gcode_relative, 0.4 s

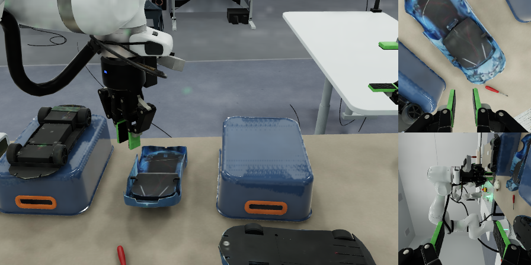R 569 -315 304, 2 100 0, -1 0 -100, 76. L 561 144 170, -3 3 -100, -70 -71 0, 30. Camera -85 34 571, 86 -3 -52, -4 -100 0

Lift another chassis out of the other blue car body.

T1 G91 G1 X0.0 Y0.0 Z0.0 A0.0 B0.0 C0.0 S76.4
T2 G91 G1 X-24.1 Y-38.2 Z-4.4 A0.3 B0.5 C-8.1 S30.1
